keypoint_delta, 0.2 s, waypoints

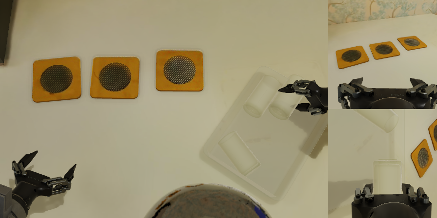R 340 1023 485, -50 79 35, -64 -61 47, 62. L -262 971 299, 29 57 77, 94 -3 -33, 103. Camera 1128, 0 91 40, 100 0 0

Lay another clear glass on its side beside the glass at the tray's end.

R500500501489489508511509492
